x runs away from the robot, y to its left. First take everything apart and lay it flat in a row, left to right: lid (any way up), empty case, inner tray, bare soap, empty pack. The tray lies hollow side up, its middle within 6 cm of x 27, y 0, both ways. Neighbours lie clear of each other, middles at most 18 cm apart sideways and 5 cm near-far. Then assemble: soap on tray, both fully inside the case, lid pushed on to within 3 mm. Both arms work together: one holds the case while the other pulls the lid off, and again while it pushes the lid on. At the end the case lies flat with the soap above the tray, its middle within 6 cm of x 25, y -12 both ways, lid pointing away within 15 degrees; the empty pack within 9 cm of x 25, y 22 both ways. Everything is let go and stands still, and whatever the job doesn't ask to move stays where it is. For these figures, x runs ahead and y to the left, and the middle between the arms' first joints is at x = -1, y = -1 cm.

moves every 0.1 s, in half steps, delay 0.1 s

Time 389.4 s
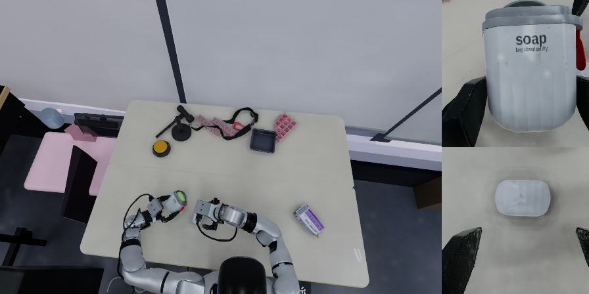C565 R483762298453588510526503597081e539722276 L455757310580537548553497415067e432717251

R486506505501506492500 L478494504502494502490
R490506505501504494500 L480496504502494502490
R494504505502504496500e490486503 L484496501
R492502505503502494500 L488496501
R490506499 L490496501
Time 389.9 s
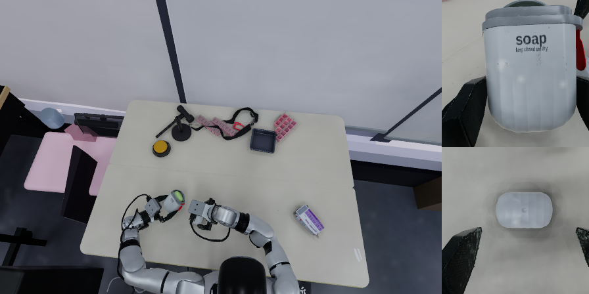C565 R479762299457589512529501596081e533720275 L453757310578537550555497417067e432717251

R490508501499502494500 L492498501
R492506499 L492498501
R498504502 L492498501
R502504502 L492498501
L492498501
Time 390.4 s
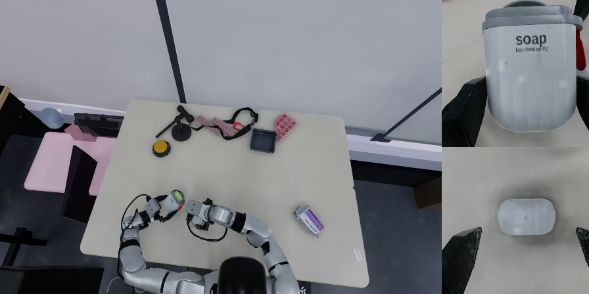C565 R477763299458590512530501595081e530718275 L453757310578537550555497417067e432717251

L492498501
L492498501
L492496501
L492496501
L492496501
L492496501
L492496501
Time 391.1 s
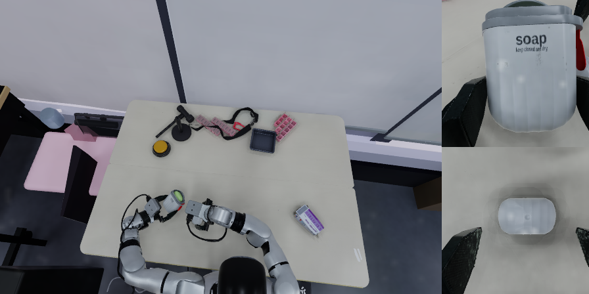C565 R477763298459591512529501596081e530718275 L452757310578537551555497417067e432717251

L492496501
L492496501
L492498501
L494498501
L496500498
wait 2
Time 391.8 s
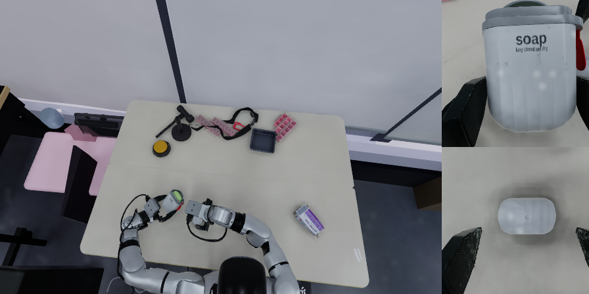C565 R477763298459591512529501596081e530718275 L452757310578537551556498417067e432717251

hold
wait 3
R496516502
R490530505
R491538509
R494532505
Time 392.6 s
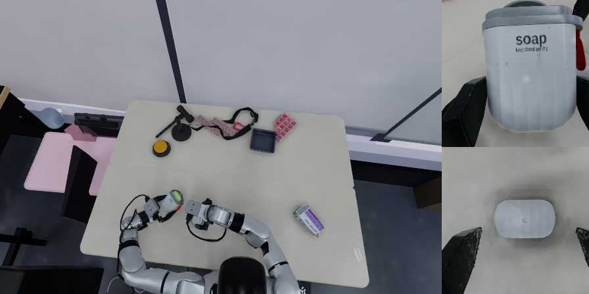C565 R476766299459591512529500596081e529719274 L451757310577537551556498417067e432717251

R494526505
R496522504
R496522502
R496520502
R500518502
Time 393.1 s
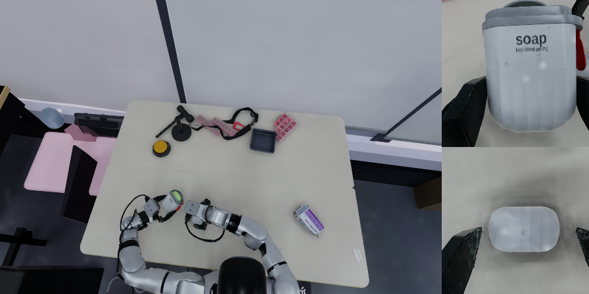C565 R475770300459590513530500595081e527720273 L451757310577537551556498417067e432717251

R498518502
R496520500
R498516500
R502510500
R502506498
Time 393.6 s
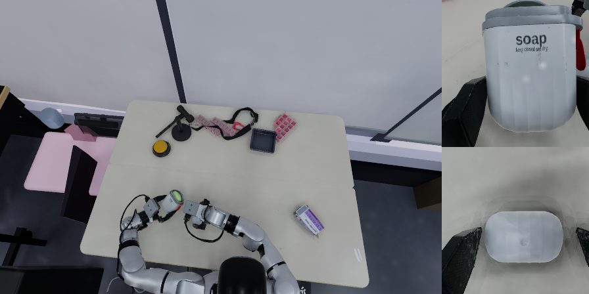C565 R474773301459590513530500595081e526720272 L451757310577537551556498417067e432717251

R502506498
R502504498
R502504498
R502504496
R502504496
R502504496
R502504496
R502504498
R502506498
R502504498
R502504498
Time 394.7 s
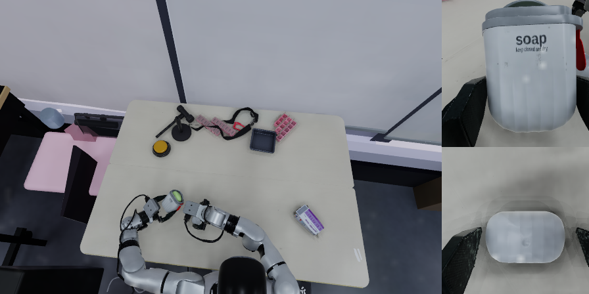C565 R474773301459590513530500596081e526720272 L451757310577537551556498417067e432717251

R502504498
R502504498
R502504498
R502504496
R502504498
R502504498
R502504498
R502504498
R502504498
R502504498
R502504498
R502504498
R502504498500500498460
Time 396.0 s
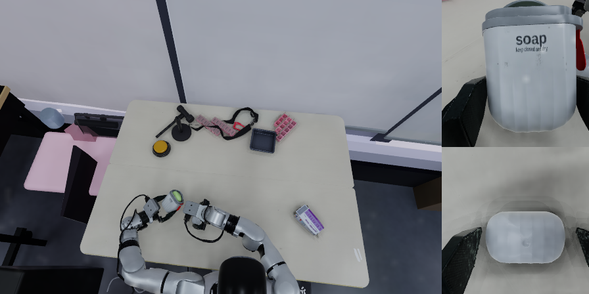C565 R474773301459590513529500596081e526720272 L451757310577537551556498417067e432717251

R502504498500500498460
R504504500500500498460
R504504500500500500460
R504504500500500500460
R502504496498500500460
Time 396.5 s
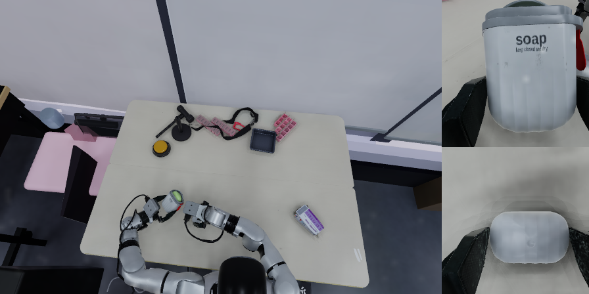C565 R474773300459590512529500596067e526720272 L451757310577537551556498417067e432717251

R504504500
R504504500
R504504500
R504504500
R504504500
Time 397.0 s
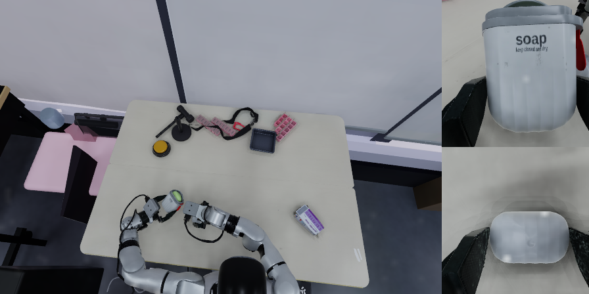C565 R474773300459590512529500596067e526721272 L451757310577537551556498417067e432717251

R504504500
R504504500
R504504500
R504504500
R502504500
R502504500
R504504500
R504504498
R504504498
R512476497501496508490
R522446498502494518490
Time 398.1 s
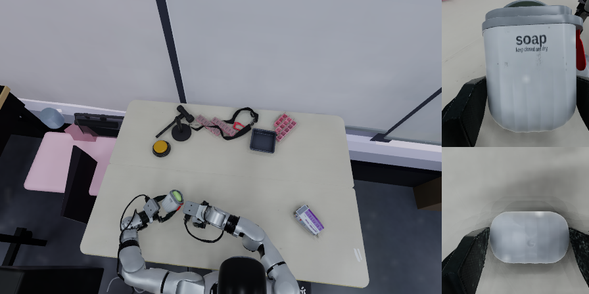C565 R475773301459590512529500596067e528721273 L451757310577537551556498417067e432717251

R524422494505490528490
R505440486502490522490
R517448486502490522490
R535450491502490524490
R554440493505488530490
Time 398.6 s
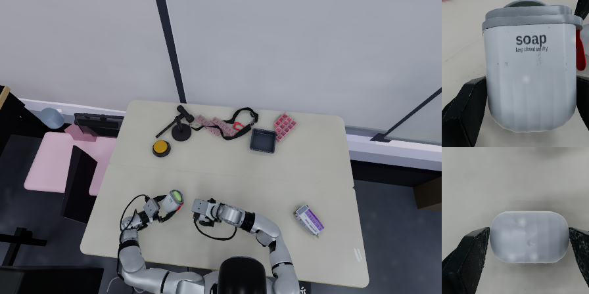C565 R483762302446583514526501597067e542722276 L451757310577537551556498417067e432717251

R531450489502488524490
R529448489504488526490 L522500496500508496490
R537444491503490528490 L541500490501516494490
R556436497505490532490 L559500487501524492490
R532446493504490526490 L547500490501520494490
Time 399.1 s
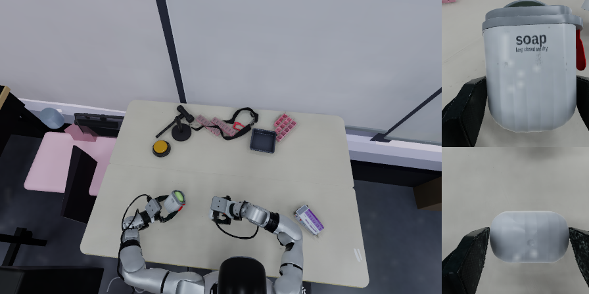C565 R493753301434574512520503598067e558722274 L455756310580535548553497415067e432717251

R532446493506488526490 L549500489501520494490
R540442494505488528490 L553500487503522494490
R558434501507490532490 L565500484503528492490
R534446499506492526490 L547500490503520494490
R536444499508492525490 L549500487501520494490
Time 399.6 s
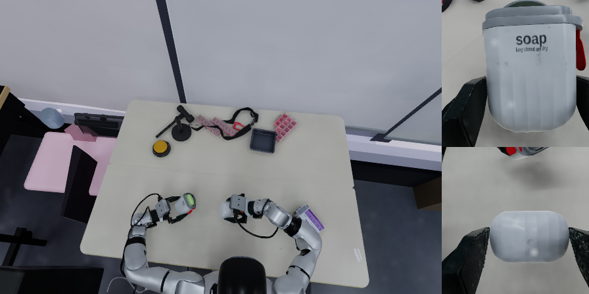C565 R505743300420559508513505599067e573720267 L466756307589529535538496407067e433720253

R544440498509490527490 L555500487501524494490
R562434502509492529490 L569498484503530492490
R534452503508492523490 L577500481503532490490
R512474505505496514490 L582500476503534490490
R496490502505498508490 L567500482501528492490
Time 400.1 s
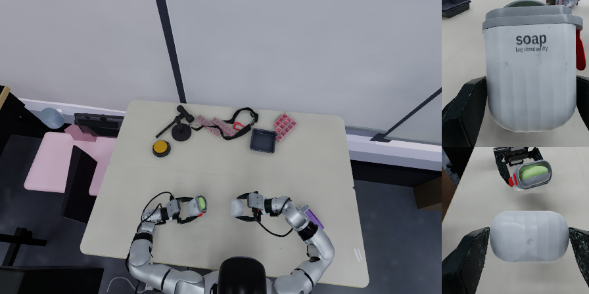C565 R513735300412547505508504600067e580719261 L478756304595523521522496403067e435723256

R494498505 L567500482501530494490
R494502505 L571500481501530492490
R494502503 L565500482501528492490
R494506503 L555502483501524494490
R492506503 L547500486504522496490
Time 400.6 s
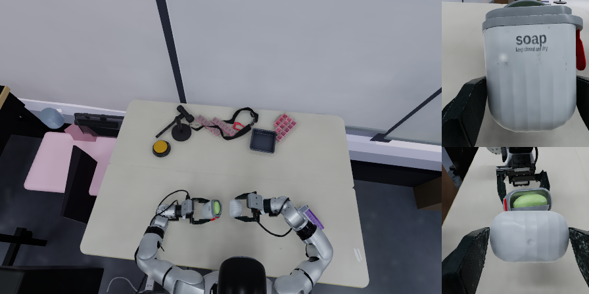C565 R512736300411545504506503600067e579720261 L491756301599517502502496400067e440727261

R492504503 L541500488504518496490
R492506503 L531500491502514498490
R492508503 L528498493502512498490
R490510503 L522496494502510498490
R490510505 L516498497502508498490
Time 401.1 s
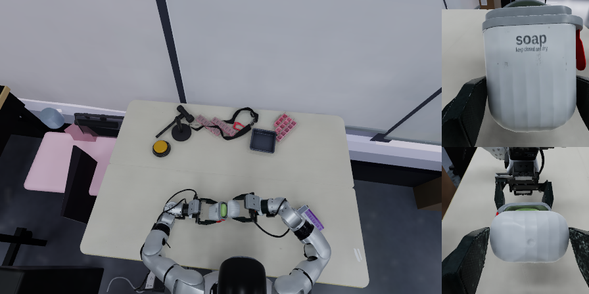C565 R510739300411545504506503600067e578722262 L498756299599514492492497400067e443730263

R490510505 L510498497
R490508505 L510496499
R492504503 L508494499
R492504503 L508494499
R492506503 L508494499
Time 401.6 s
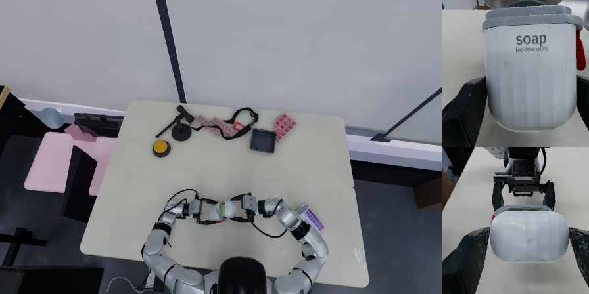C565 R507741300411545504506503600067e577724262 L498757299599514491492497400067e443730264

R494506503 L510494499
R498502504 L510494499
R500496502 L508496497
R498494502 L506496497
R498494502 L506496497
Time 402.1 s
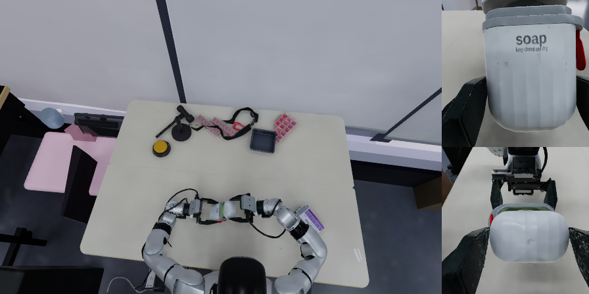C565 R507742300411545504506503600067e576725262 L498756299599514491491497400067e444730264

R500494502 L506498499
R500494502 L506498499
R500494502 L506498499
R500494502 L506496497
R500494502 L506496497
R500494502 L506496497
R500494502 L506496499
R500496502 L506498499
L504498500
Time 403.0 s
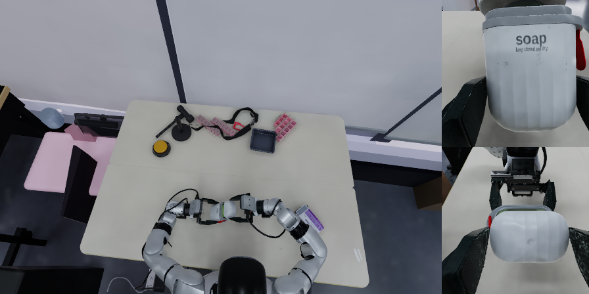C565 R507742300411545505507502600067e576725262 L499756299599513490491497400067e444730264

L504498500
L504498500
L504498500
L504498500
L504498500
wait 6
R498500496
R495502492
R493502493500500498490
R493504493
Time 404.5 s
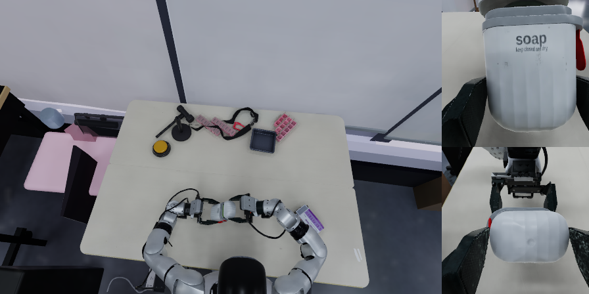C565 R506742300411545505507501600067e576725262 L499756299599513490490498401067e444730264

R491508495
R489510495496498500490
R490514497496496498490
R490518501496496498490
R490518501496498498490
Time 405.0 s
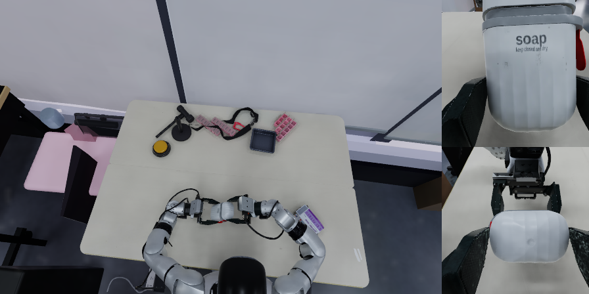C565 R504743299411545504506503600067e575726263 L499756299598514489490497401067e444730264

R488520501496498498490
R490518497496496498490 L502496500
R490520497496496498490 L504496498
R488520497496496498490 L502496498
R488522497494496497490 L504494496
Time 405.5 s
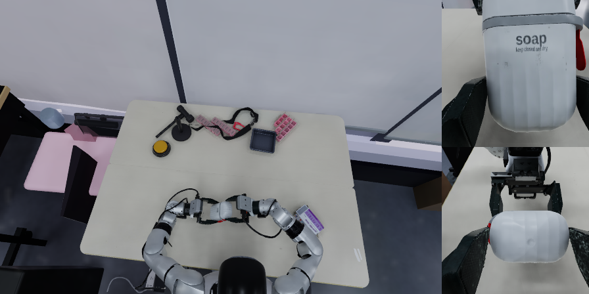C565 R503745300410544503505504600067e574727264 L498757299599515491492497400067e444730264

R491520495496496496490 L506492495
R495516492496498496490 L508490495
R497514492496498496490 L510490495502504496490
R495514492496498496490 L510490495502504496490
R495514492496498496490 L509490493502504496490
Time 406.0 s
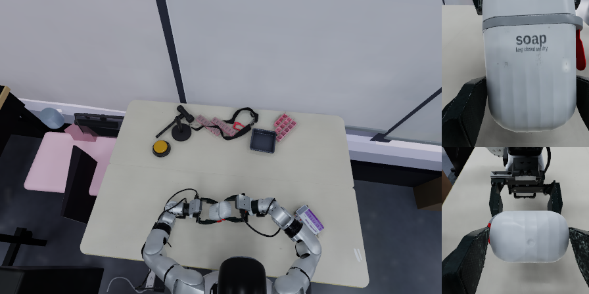C565 R502746301410543502504505600067e573727264 L498758300598516492493496400067e443730264

R495516492496498496490 L509490493504504496490
R495514492496498496490 L510490495503506494490
R495514492496498496490 L510490495504506496490
R497514492496498496490 L510490495504506496490
R495512492 L510488495504504496490
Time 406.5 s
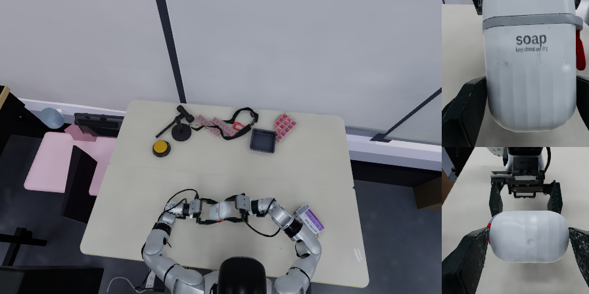C565 R502746300410544502504505600067e573727264 L498758299598516492493495400067e443730264

R495512492 L510488495504504496490
R495514494 L510488495504506496490
R497514494 L510488495503506494490
R497514494 L510488495503506494490
R495512492 L510488495503506494490
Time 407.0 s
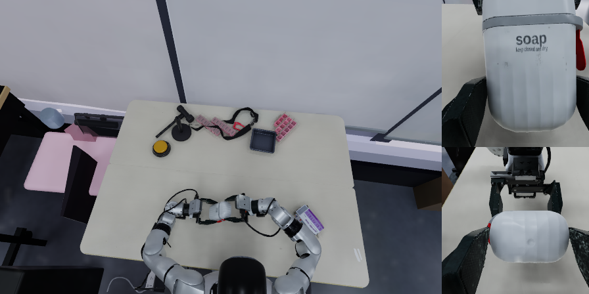C565 R502746300410543501504505600067e573727264 L498758299598516493493495400067e443730264

R495512492 L510488497503506494490
R495512492 L510486495503506494490
R495512494 L510486495504504496490
R495512494 L510486495504504496490
R497512492 L510486495504506496490
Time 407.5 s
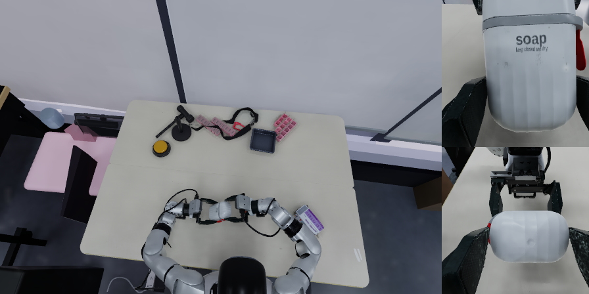C565 R502746300410543501504505600067e573727264 L498758299598516493493495400067e443730264

R497514492 L512488495503506494490
R495514492 L512488495503506494490
R495512492498498496516 L512488495503506494490
R497512492498498496516 L512488495503506494490
R497512494498498496513 L510488497503506494490
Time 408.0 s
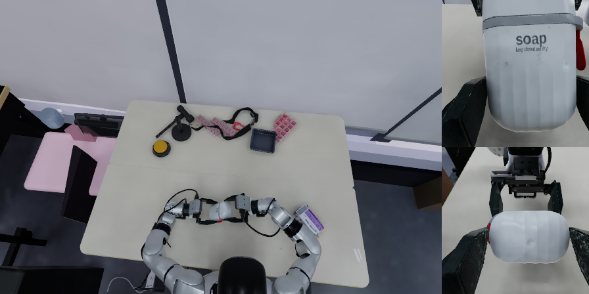C565 R502747300410544500503506600080e572727264 L499757298598514489489497401067e443730264

R500508498 L501496506
R500508498 L501496506
R498506498 L501496508
R498508498 L501496506
R528498493498502496500 L499496506
R555490491 L499496506
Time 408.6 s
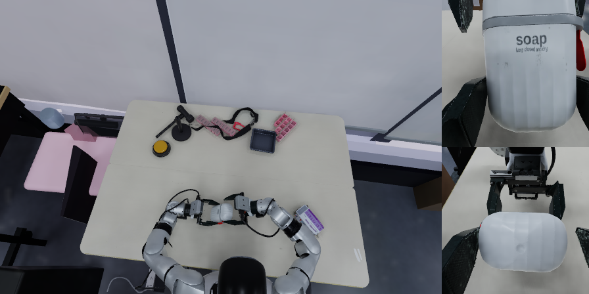C565 R503747300411545501503506600081e574727263 L499757298598514488489497401067e444730264

R577480487498504498500 L499496506
R547478490 L498500504
R547488486500506502500 L507504507495488507490
R557498483500512500500 L513506511491480513490
R579504481498518498500 L517512509488476517490
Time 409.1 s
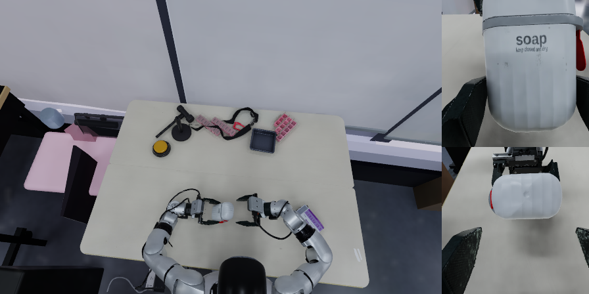C565 R516746298412547505509506599081e580724257 L501755299599513492492498400067e443730264

R549496487500512500500 L514516503489484513490
R547496488502512500500 L514516503491482513490
R557500485502516500500 L514518505490478517490
R579504483500522498500 L518518504488476519490
R549496491502514500500 L512516501489484515490
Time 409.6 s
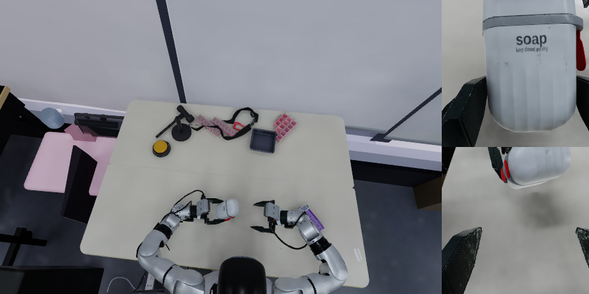C565 R531748294414549515522508597081e588720245 L505756301598522505507492401067e440726262

R549494491502514500500 L512514505491482515490
R559500489502516500500 L513514509491478515490
R581506485500522496500 L517514509490476517490
R554496495504516500500 L511512505491482513490
R556496495504516500500 L509512507491482513490
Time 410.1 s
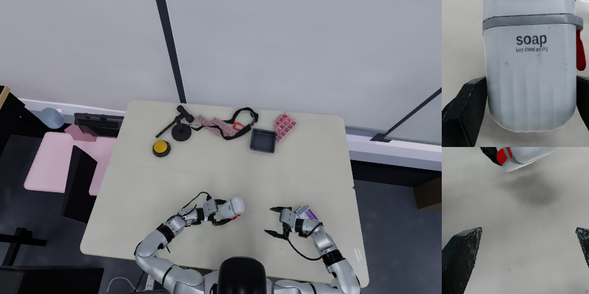C565 R544750291418551527535507593081e591714234 L510757301594531516521487403067e439724262

R563500490502518498500 L511512509489480515490
R583504486502524496500 L517512509490476517490
R556496495504516498500e500482474 L511512505491482513490
R556494499506516499500e498490478 L512512503491482513490
R566498494504518498500 L513512507491478515490
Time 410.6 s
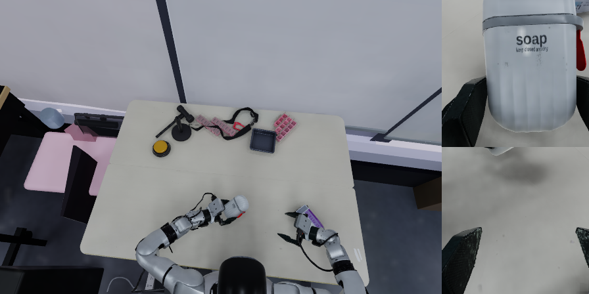C565 R557751288423552537547507588081e592708227 L513759303588540527535483408067e440723264

R587508486499522492500 L519512506490476517490
R562498496504516496500 L510512503491484513490
R562498496504516496500 L510512503491482513490
R569504490500520496500 L511512505491480515490
R587510482498526496500 L520512502490476517490
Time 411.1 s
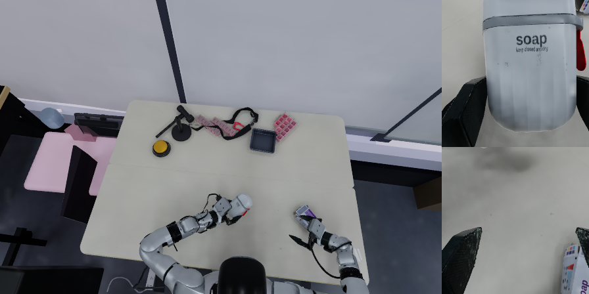C565 R571752285430554546557505582081e592707223 L518760304580549536549481415067e442724267

R563504490500518498500 L510510503493482513490
R563510488500520496500 L510512503493482513490
R569520484498524496500 L511512507493478517490
R582526478497528494500 L520510502491476517490
R580532477497528494500 L522516500490470521490
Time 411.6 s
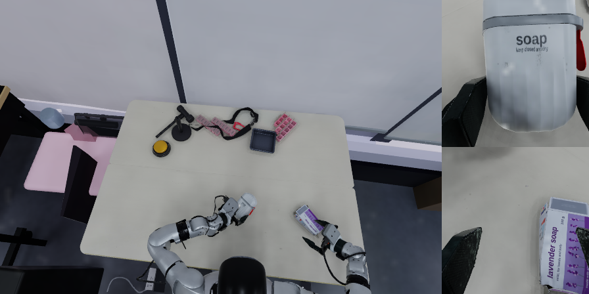C565 R587755282440555558571502570081e591709220 L524762304568559543564481425067e450727272

R576538475495528494500 L526520500486466523490
R560536476493522495500 L528522497484464526490
R546530478491518495500 L524526500485460530490
R527520484494510497500 L524526498485460530490e591536504
R515512489496506498500 L524524500486460527490e594536495
